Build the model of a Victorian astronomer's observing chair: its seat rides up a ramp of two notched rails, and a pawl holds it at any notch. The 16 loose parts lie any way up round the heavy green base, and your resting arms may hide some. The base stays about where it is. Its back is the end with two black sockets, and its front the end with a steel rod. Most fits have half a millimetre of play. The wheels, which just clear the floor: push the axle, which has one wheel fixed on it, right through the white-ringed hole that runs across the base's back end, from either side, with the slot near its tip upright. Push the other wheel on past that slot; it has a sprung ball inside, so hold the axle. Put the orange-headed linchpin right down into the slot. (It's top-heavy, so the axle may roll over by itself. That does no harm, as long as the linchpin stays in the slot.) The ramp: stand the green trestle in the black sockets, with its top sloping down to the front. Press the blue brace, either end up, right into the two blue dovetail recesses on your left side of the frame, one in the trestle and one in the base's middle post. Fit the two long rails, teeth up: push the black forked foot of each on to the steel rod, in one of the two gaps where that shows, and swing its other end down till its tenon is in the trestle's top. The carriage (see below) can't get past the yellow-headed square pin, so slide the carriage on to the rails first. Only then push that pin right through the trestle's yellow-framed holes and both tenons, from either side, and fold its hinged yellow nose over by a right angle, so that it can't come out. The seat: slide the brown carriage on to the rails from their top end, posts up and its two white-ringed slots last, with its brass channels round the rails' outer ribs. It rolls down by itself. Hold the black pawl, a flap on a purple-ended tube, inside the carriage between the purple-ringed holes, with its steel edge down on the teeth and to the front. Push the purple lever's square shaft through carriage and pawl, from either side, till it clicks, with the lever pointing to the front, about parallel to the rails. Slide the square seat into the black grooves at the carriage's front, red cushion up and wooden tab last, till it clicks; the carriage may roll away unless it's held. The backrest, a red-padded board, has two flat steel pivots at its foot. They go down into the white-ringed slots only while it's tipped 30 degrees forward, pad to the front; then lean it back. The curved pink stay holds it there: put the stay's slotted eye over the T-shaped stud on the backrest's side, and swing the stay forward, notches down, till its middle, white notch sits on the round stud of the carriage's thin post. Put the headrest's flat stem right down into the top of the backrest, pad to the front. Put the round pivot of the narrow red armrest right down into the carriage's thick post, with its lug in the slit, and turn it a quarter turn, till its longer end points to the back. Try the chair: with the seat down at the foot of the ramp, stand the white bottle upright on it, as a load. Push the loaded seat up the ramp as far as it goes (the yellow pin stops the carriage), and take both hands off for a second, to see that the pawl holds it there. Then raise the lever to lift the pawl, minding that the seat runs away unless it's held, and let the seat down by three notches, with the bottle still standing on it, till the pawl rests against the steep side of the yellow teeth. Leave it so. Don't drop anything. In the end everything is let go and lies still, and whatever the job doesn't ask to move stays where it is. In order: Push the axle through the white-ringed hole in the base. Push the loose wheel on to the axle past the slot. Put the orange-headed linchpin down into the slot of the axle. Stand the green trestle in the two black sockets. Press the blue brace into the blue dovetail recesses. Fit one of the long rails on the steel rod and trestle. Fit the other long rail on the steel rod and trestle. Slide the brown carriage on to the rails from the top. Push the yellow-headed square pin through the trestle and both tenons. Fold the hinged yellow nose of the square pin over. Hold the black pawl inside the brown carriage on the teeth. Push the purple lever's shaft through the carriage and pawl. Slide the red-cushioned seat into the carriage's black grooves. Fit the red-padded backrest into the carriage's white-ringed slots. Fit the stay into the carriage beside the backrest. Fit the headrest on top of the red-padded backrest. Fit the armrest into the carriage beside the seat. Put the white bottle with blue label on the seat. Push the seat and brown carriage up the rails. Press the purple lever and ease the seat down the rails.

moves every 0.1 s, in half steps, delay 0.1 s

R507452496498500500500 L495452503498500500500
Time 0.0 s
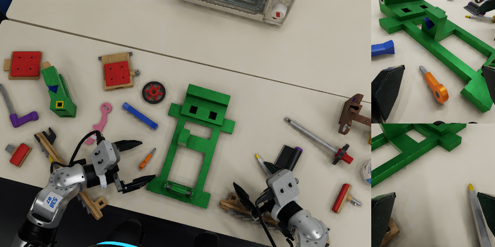C575 R531695275446546570583514554081e548671199 L477693282589531533541477412082e419681226

R517402492497502503500 L487404507496498501500
R532400480492504510500 L461412507488500503500
R546430467487504515500 L437454502479500507500
R557452461484506518500 L420482508475498508500
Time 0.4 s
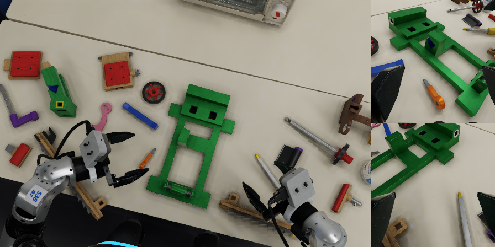C575 R537681272445548569583519553081e552666199 L472681284588536532542474413082e416678231

R543468474489506513500 L444486508484496502500
R539462475493504516500 L447476510487496497500
R544456468494504520500 L439468510487496495500
R555446463495506522500 L425462513483494496500
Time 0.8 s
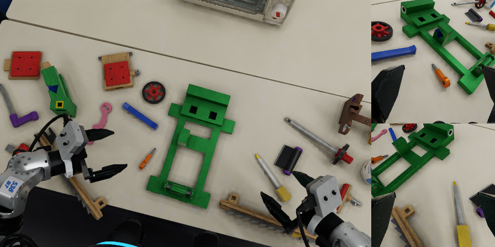C575 R544675266443547567582530549081e554660197 L461678285587540529543467416082e411672233

R537460475498506517500 L447472510489494496500
R537438471502504520500 L444448506492496490500
R540412460506502525500 L431424503491496486500
R541386454513498530500 L424394501494496481500
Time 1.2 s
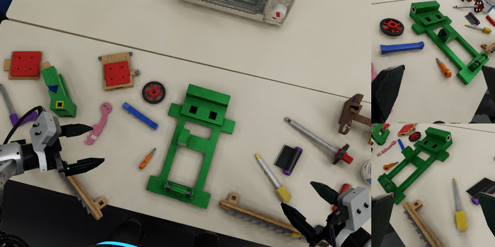C575 R551665260439541567579540547081e556654195 L450670286588539528544460419082e407664234

R533376454519496531500 L434382497497498476500
R520414471515498521500 L457406493501500479500
R511454485508500510500e502468489 L476438495503500485500
R503482495503500505500e499476488 L488462494502500489500
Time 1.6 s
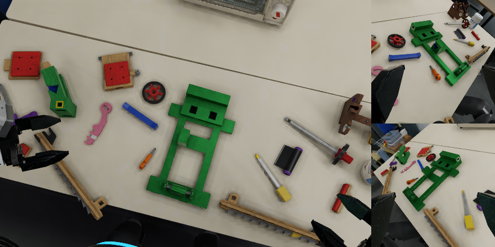C575 R555650255433528569572547551081e558647194 L442655286591530528539455420082e403656235

R502486500 L491470496501500494500
R502486502506500501500 L491472498501500494500
R502492502 L491474498
R502492500 L491474498503500495500
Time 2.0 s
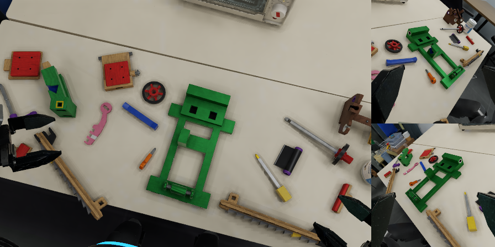C575 R555649254432526569572546552081e558645192 L441652285592527527538454420082e403654235

R502492500e498482492 L491476498
R502494500e498482492 L494482499
R502490502 L496488499
R503490503 L496492499
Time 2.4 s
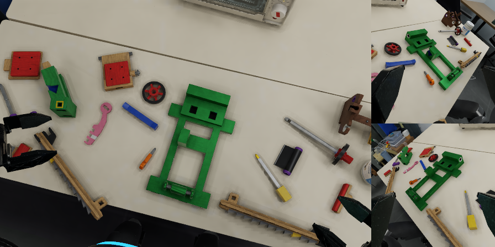C575 R555649254432527568571546553081e557643192 L441650285593526527537454419082e403653235

R504492501 L498492500
R504494501 L498492500
R502494502 L498492500
R502494502 L498492500
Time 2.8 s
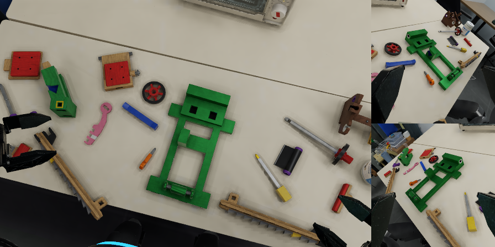C575 R555649254432527569572546553081e557643192 L441650285593526527537454419082e402653235

R502494502 L498492500
R504494501 L498492500
R502494502 L498492500
R502496502 L498496500
R502496502
R502494502
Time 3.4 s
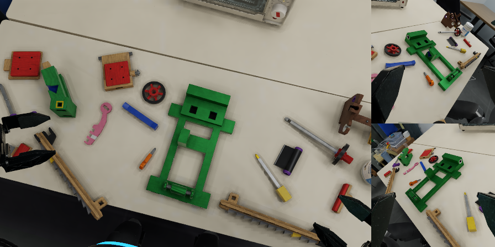C575 R555649254433527569572546553081e557643192 L440649285593525528537454419082e402653235

R504494501
R504494501
R502494502
R502494500
R502494500
R502494502
R504494501
R504494501
R502494500
R502494500
R502494500
R504494501
R510520508493506489500
R516548515486508476500
R524570517480510466479
R532576515477512462479
R538574512477512460489
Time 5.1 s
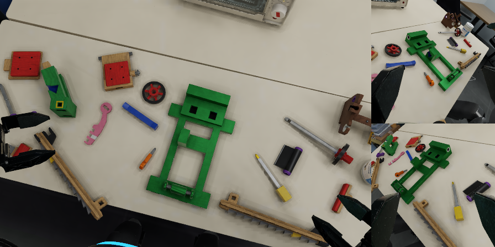C575 R559660257442544569581538544063e558643192 L440649285593525528537454419082e402653235

R541572509479512460500
R543568507480510457500
R544564506482508457500
R544556504484506456500
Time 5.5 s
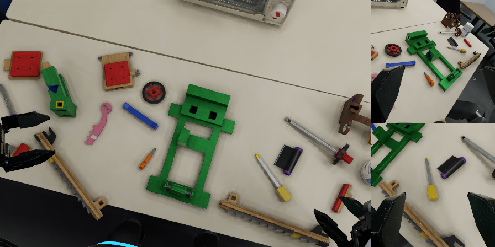C575 R565672258459564564591523535062e558643193 L440649285593525528537454419082e402653235

R546554504484504456500
R546548504486502454500
R546544504487500454500
R546538504489500453500
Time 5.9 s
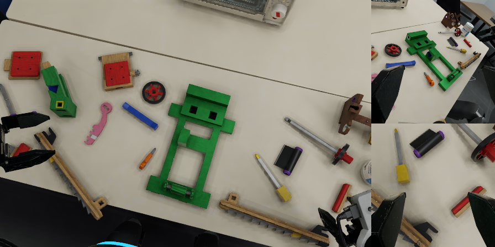C575 R572682258478578558594502533062e558642194 L440649285593525528537454419082e402653235

R546532506491498453500
R545524508493496452500
R543520511493494452500
R540514514495492452500
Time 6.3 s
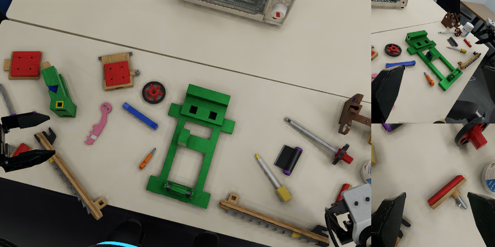C575 R579688259499584554591478536062e559642196 L440649285593525528537454419082e402653235

R538512516495490452500
R535506519498488453500
R533502519500486453500
R527498521502484454500
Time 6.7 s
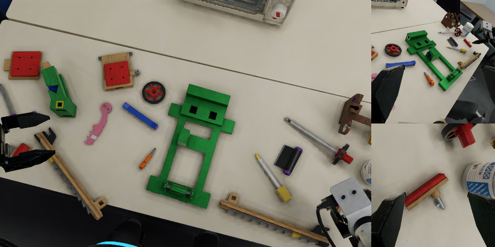C575 R583690263517583553579456543062e559641198 L440649285593525528537454419082e402653235

R524494525504484454500
R517488531504482454500
R513486532504480456500
R507484531506478456500
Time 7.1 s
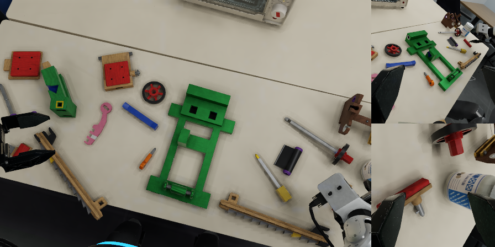C575 R585690268530576558560438550062e560642200 L440649285593525528537454419082e402653235

R505484530507480459500
R503484524506484470500
R502484520505488478500
R502486516506490482500
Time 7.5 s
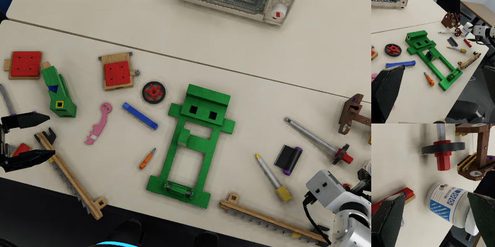C575 R585689272536568564542427554062e560642201 L440649285593525528537454419082e402653235

R498484519506490482500
R498486519506490482500
R500484518506490482500
R505488511503494487500
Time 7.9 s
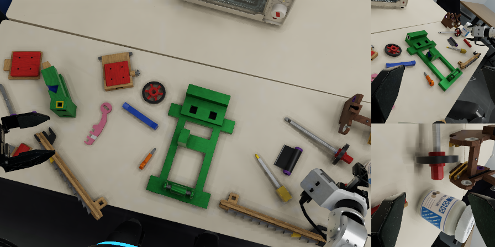C575 R583688275537563568532423554062e560643202 L440649285593525528537454419082e402653235

R504488509504496489500
R502486510504496491500
R504486507504498491500
R508488506505500493500
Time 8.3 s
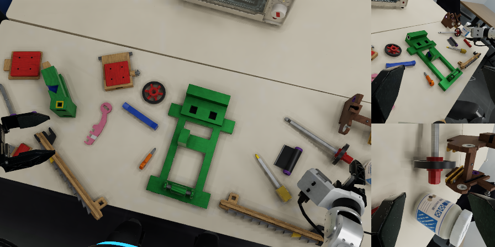C575 R582688276536562570528421555062e560643202 L440649285593525528537454419082e402653235

R509488504503500495500
R509488504
R511488504
R513488503503502495500
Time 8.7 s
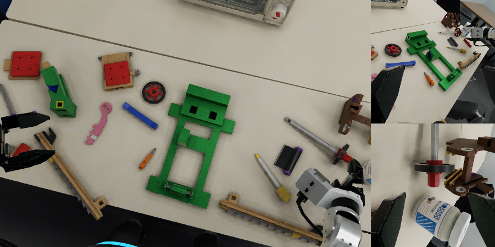C575 R581688276536561570527421555062e560643202 L440649285593525528537454419082e402653235

R513488503503502495500
R511488502503502495500
R511488502503502495500
R513488501503504495500
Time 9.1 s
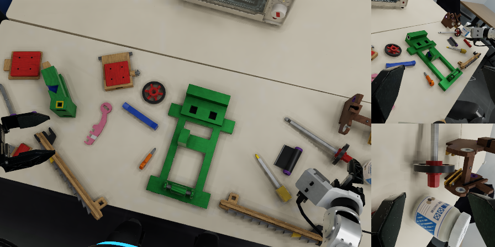C575 R581688276536561570527421555062e560643202 L440649285593525528537454419082e402653235

R513486503503504495500
R511488504503502495500
R509488504
R509488504
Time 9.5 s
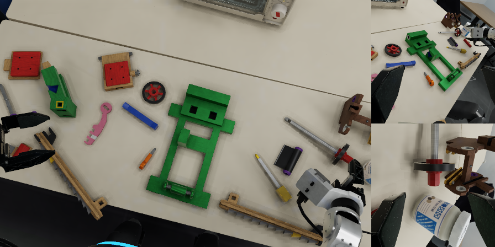C575 R582688276536561570527421555062e560643202 L440649285593525528537454419082e402653235

R511488504
R511488504
R511488504
R511488504
R511488504
R509488502
R507492503
R504496501
R504498499
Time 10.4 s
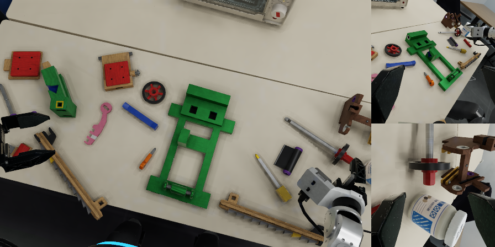C575 R582686277537560571526420553062e560644202 L440649285593525528537454419082e402653235

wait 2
R499492506507504503500
R497486515516506507500
R494480520521508512500
R493478522523506511500
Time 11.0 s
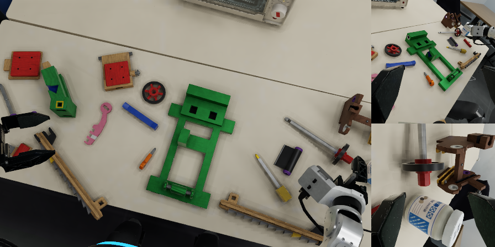C575 R582685278538556574530417547062e560645202 L440649285593525528537454419082e402653235

R491474525528510516491
R487474525533514519491
R489472523536516523500
R490472521536516523500
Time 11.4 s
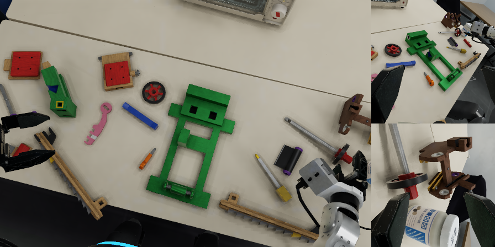C575 R581681282539546580542414528053e559651202 L440649285593525528537454419082e402653235

R494472518534518523500
R493472516534518523500
R494474512532520525500
R496476509530520526500
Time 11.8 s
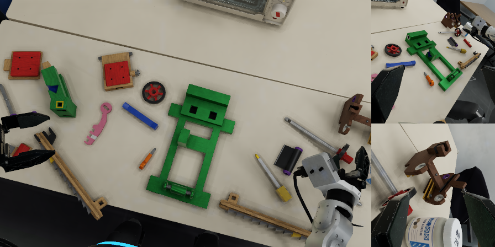C575 R580677285543535583557418505053e557657203 L440649285593525528537454419082e402653235

R497480507530520526500
R499482504529520526500
R498486500529520528500
R498488498527520529500
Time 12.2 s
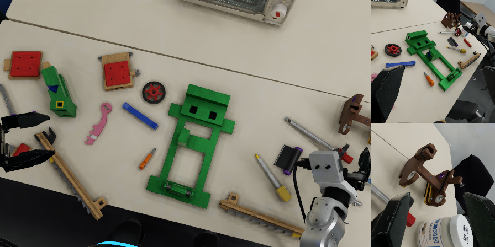C575 R581675286550528582569429483053e553664204 L440649285593525528537454419082e402653235

R497494497525522529500
R495496495525522529500
R492502494523522530500
R492506492521520530500
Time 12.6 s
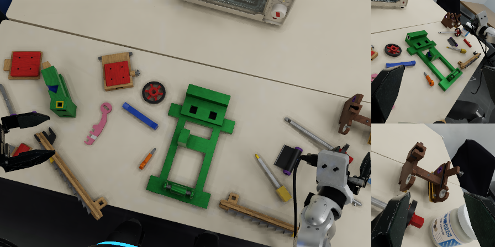C575 R581675284557526578576447462053e549671206 L440649285593525528537454419082e402653235

R488510492520520532500
R486514491518520533500
R482516492515516529500
R482514494510512524500
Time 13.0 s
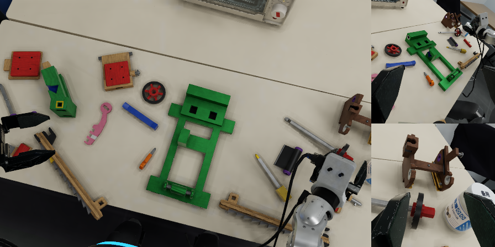C575 R581679281563530572577467446053e543676209 L440649285593525528537454419082e402653235

R481510498508508519500
R482508502508504517500
R480508502507502515500
R478508503507502515500
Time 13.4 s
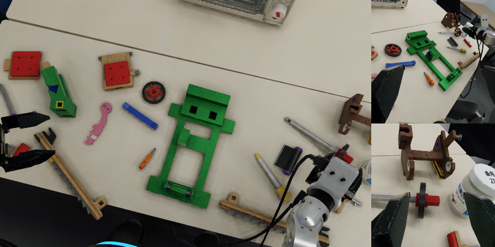C575 R580681280565534568576477439053e540679210 L440649285593525528537454419082e402653235

R477508505505502513500
R479502507504500507500
R481496508
R484494510502494502500
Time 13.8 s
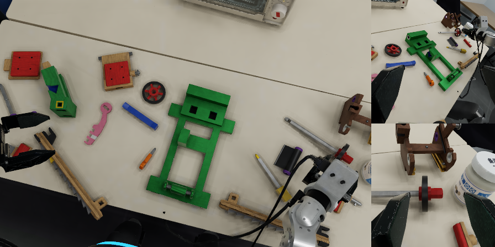C575 R580683279566537566574482436053e538680211 L440649285593525528537454419082e402653235

R484496512502492502500
R484496512502492502500
R484496512502494500500
R484496510502494500500
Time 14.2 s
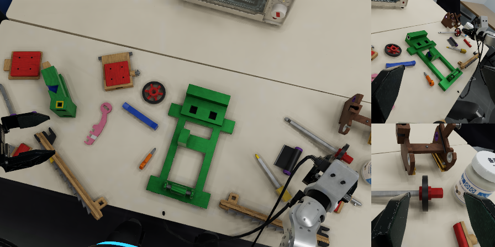C575 R579683279565537566575483436053e538680211 L440649285593525528537454419082e402653235

R484496510502494500500
R482496512502492500500
R482496512502494500500
R482496512502494500500
R482496512502494500500
R482496512502492500500
R482496512502492502500
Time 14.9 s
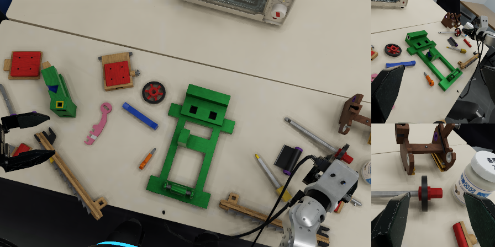C575 R579683279565537566575483436053e538680211 L440649285593525528537454419082e402653235

R486496509502494500500
R488496509
R488496509
R489496507
R489496507
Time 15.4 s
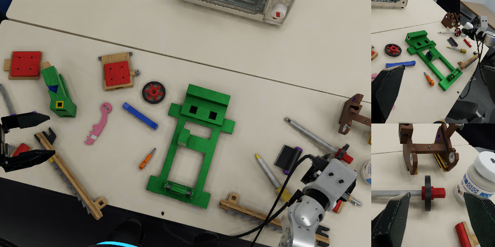C575 R579683279565537567575483436053e537680211 L440649285593525528537454419082e402653235

R489496507
R489496507
R489496507
R489496507
R489496507
R489496507
R491498506
R493498506
R493500506
R502512518504496501479
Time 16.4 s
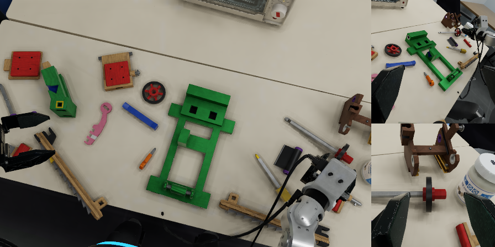C575 R578682280565537567576483437053e537680212 L440649285593525528537454419082e402653235

R509522529506494501479
R513528532506494501489
R510518526504494499500
R509512523
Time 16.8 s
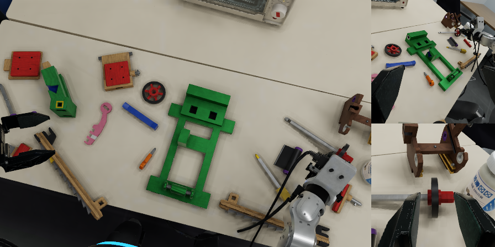C575 R580687284562536570577486438033e538680212 L440649285593525528537454419082e402653235

R509508521
R510506518
R510504516
R505502513
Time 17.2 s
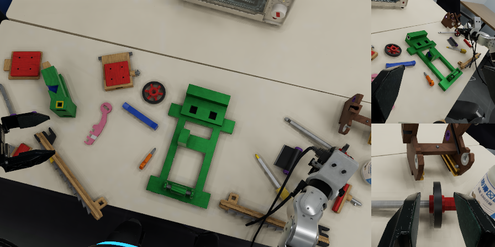C575 R583689286562536570577486438033e538680214 L440649285593525528537454419082e402653235

R505504513
R505504513
R505502513
R502498510
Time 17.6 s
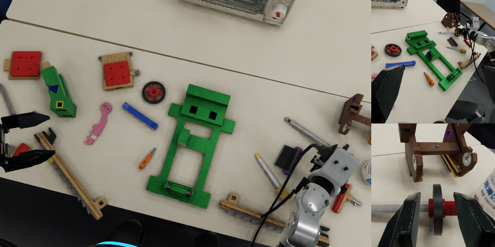C575 R584690288562536570577486438033e539679215 L440649285593525528537454419082e402653235

R499496506
R497494505
R497494505
R497494505
R497494505
R497494505
R497494505
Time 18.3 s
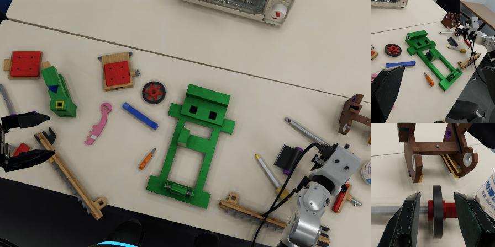C575 R584690288562536570578486438033e539679216 L440649285593525528537454419082e402653235

R497496505
R497496505
R498496502
hold
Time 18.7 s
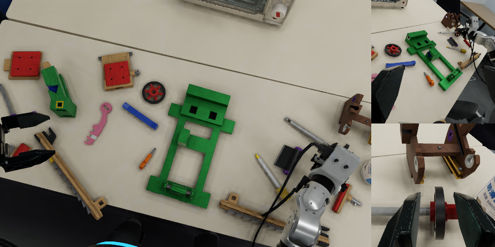C575 R584690289562535570578486439033e539679216 L440649285593525528537454419082e402653235

hold
R500498500502500500467
R502498500500500500467
R500488500500500500482
R500480498500500500493
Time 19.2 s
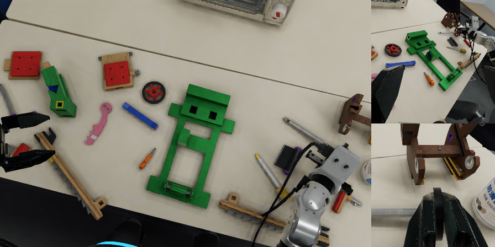C575 R584690288561536570578485439008e540679216 L440649285593525528537454419082e402653235

R500460500500500500493
R500444500502500500493
R500460500
R500484498
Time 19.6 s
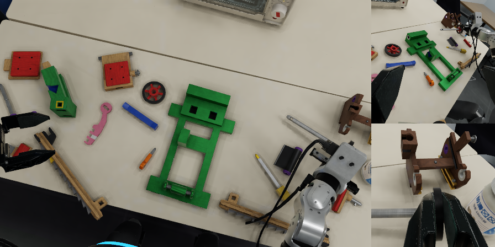C575 R584682289562534571578484439008e541677217 L440649285593525528537454419082e402653235

hold
hold
hold
hold
hold
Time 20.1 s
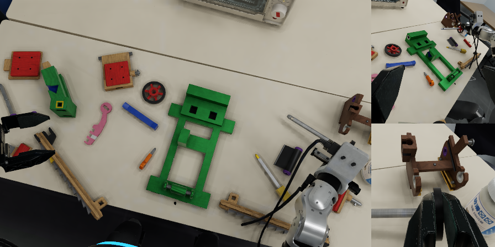C575 R584682288562535570578485439008e541677218 L440649285593525528537454419082e402653235

hold
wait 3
R478492519496490509493
R453484539491480516493
R457490534491480516493
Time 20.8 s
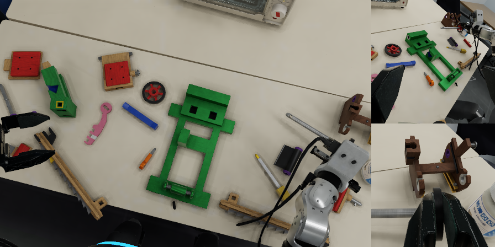C575 R581679292557537573581488443008e542676220 L440649285593525528537454419082e402653235

R457516536486480518493
R455534545480476521493
R464532539481480517493
R463538535478480519493
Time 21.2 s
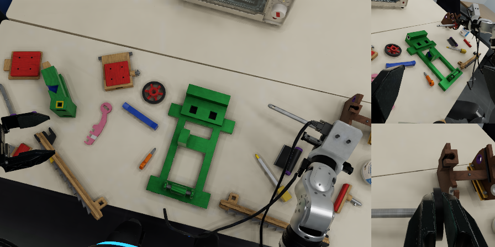C575 R574681299543548576589492455008e543672227 L440649285593525528537454419082e402653235

R457538538476478522493
R464532531481482517493
R464534521483488514493
R463530519486490511493
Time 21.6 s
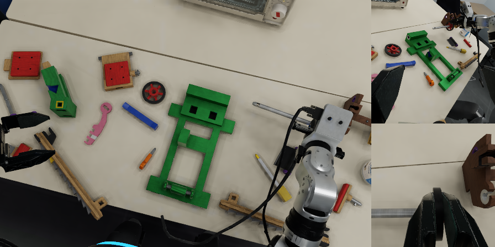C575 R569685304531560574593496464008e544668233 L440649285593525528537454419082e402653235

R460524521488490511493
R465524516488492511493
R470520513490492508493
R474516512494494508493
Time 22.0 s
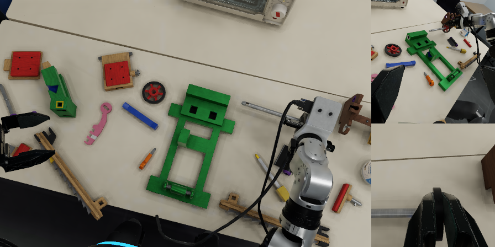C575 R564688307525565571595499467008e543666236 L440649285593525528537454419082e402653235

R477512509495494505493
R479510509495494505493
R479508509497496503493
R477510507497496503493
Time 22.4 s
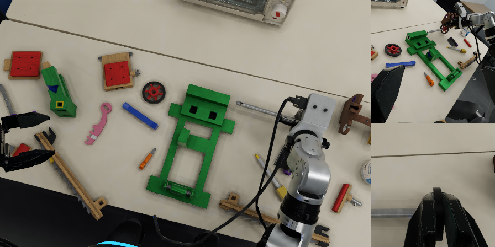C575 R561689309522568570595501470008e542666238 L440649285593525528537454419082e402653235

R479508507
R487504505
R491502504
R493500504
